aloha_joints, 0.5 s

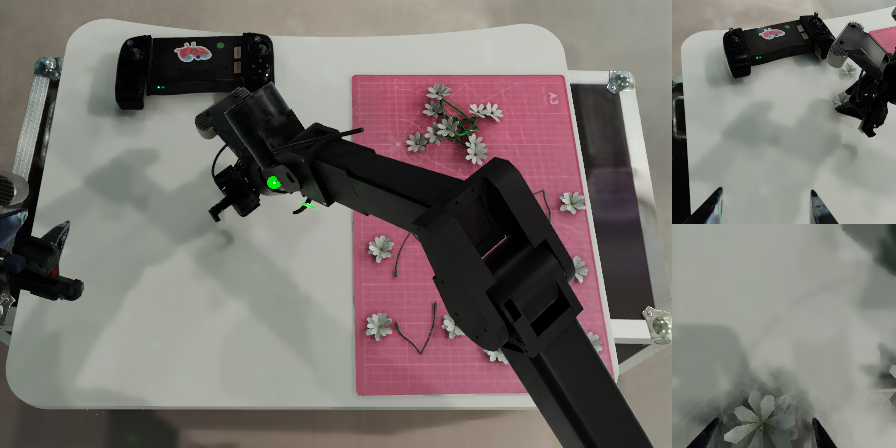R joints 38 146 109 -19 0 0, 456 89 12, 40 35 -85, 65 -76 0, 43. L joints 4 49 28 -13 18 12, 298 267 208, 80 -26 -54, -30 -95 0, 42. Camera 0 -4 845, 42 -2 -91, -2 -100 1
[0.064, 0.858, 0.493, -0.220, 0.309, 0.207, 0.45, 0.669, 2.548, 1.897, -0.336, -0.001, -0.007, 0.45]

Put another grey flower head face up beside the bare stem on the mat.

[0.064, 0.858, 0.493, -0.220, 0.309, 0.207, 0.46, 0.669, 2.552, 1.901, -0.342, -0.001, -0.006, 0.30]
